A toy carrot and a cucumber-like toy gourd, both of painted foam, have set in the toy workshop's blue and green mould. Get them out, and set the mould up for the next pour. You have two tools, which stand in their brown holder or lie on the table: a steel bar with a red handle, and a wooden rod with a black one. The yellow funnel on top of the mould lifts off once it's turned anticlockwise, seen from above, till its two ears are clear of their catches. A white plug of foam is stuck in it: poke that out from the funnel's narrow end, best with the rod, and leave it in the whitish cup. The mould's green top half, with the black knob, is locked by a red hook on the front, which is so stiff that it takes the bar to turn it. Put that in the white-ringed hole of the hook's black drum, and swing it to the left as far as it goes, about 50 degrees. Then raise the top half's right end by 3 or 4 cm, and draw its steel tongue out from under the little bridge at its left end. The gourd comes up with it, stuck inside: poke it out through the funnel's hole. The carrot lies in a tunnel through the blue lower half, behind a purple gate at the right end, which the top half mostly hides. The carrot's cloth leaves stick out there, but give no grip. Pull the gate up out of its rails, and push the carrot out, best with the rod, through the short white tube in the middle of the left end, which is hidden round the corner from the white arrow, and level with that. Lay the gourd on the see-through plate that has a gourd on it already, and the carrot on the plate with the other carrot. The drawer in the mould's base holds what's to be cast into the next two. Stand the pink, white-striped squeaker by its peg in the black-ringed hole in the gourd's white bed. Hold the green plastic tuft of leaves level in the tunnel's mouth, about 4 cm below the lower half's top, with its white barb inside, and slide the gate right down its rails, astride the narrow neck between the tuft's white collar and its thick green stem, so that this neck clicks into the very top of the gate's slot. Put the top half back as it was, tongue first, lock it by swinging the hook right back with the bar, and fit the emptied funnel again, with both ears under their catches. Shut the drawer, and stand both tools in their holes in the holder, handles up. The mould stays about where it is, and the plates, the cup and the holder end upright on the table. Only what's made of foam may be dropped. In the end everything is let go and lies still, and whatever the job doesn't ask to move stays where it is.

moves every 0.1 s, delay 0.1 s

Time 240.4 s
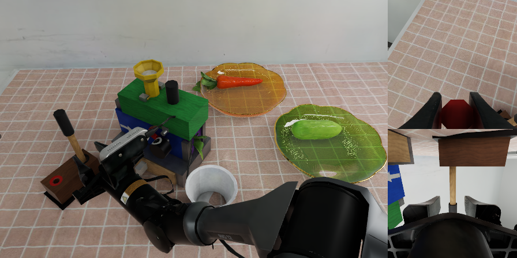C545 R444606339425500566434499425041 L411560333473567569593500536019

R499496502 L501496501
R499496501 L501496501
R499496501 L501496501
R499496501 L502497501
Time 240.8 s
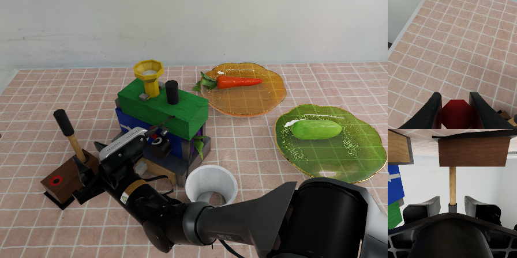C545 R443606339425500566434499425041 L411559333473567569593500536019

R499496501 L501498500
R499496501
R499496501
R500497501
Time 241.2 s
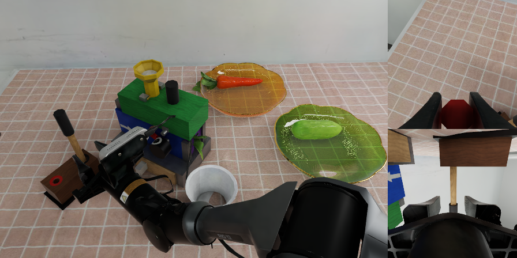C545 R443606339426500567433499426041 L411559333473567569593500536019

R500498501
R500498500
R500498500
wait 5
R494498504
R488498508
R484499511
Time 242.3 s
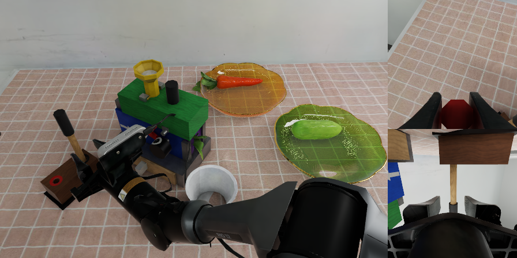C545 R442605340426499567433499426041 L411559333473567570593500536019

R484504512
R490507509
R492507509
R493506510
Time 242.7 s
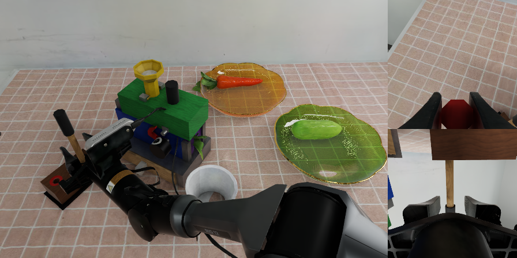C545 R437604343425499566434499425041 L411559333473567570593500536019

R493505511
R497505508
R498506509
R498505509
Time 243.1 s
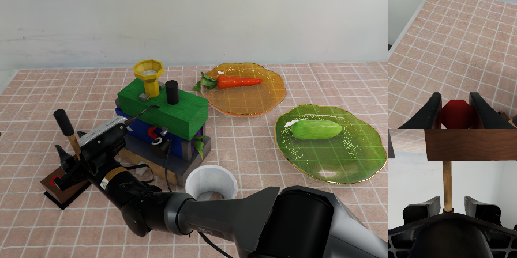C545 R434604344425499566434499425041 L411559333473567570593500536019

R497505510
R497505511
R498505510
R500505508
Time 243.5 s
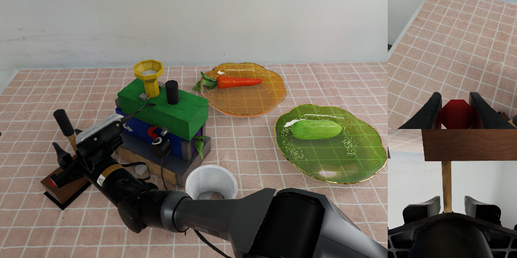C545 R432604346425499566434499425041 L411559333473567570593500536019

R502505505
R503505504
R503505504
R503505504
R503505504
R503505504
R503505504
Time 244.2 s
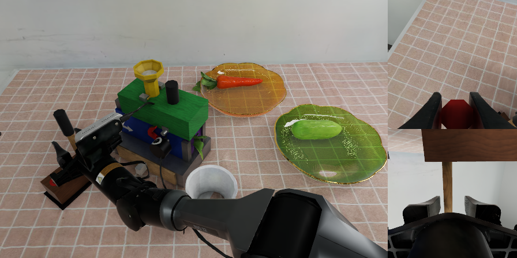C545 R432604347425499566434499425041 L411559333473567570593500536019

R502504503
R501502502
hold
hold
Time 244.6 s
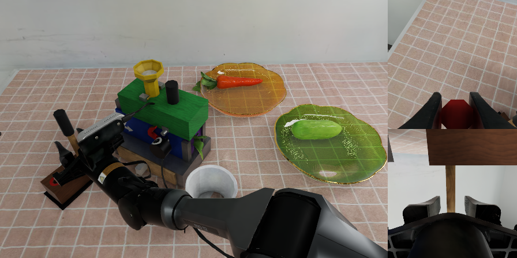C545 R432605348425500567433499425041 L411559333473567570593500536019

R500500500501500500460
R500501500501500500460
R500500500500500500474
R500500500500500500488
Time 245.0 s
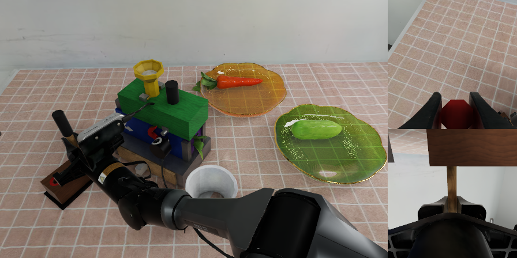C545 R432605348426500567433499426013 L411559333473567570593500536019

R500500500500500500488
R500500500500500500488
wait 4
R500490500
R500481499
R500473499
R501465499
R501457499
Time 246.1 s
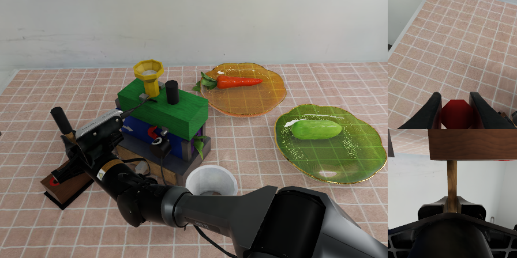C545 R432603348426502567433500426013 L411559333473567570593500536019

R502453499
R514458493
R526465487500500501490
R532473485
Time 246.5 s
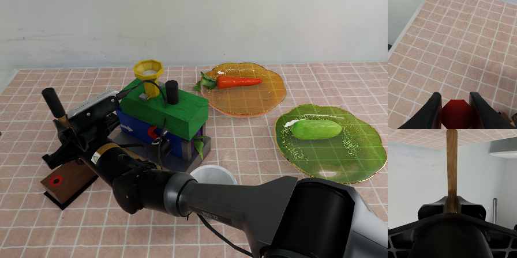C545 R435591347425502567433500425013 L411559333473567570593500536019

R534476485498499501490
R536475484498498501490
R536473484497497501490
R536469487497497500490
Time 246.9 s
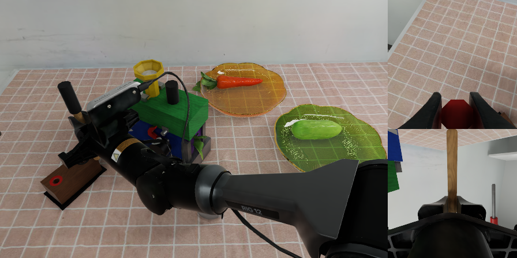C545 R446585342425506566434498425013 L411559333473567570593500536019

R535468489496498499490
R535471490495498498490
R536474490494499497490 L508512502498504499490
R537476490493499496490 L515524504495508499490
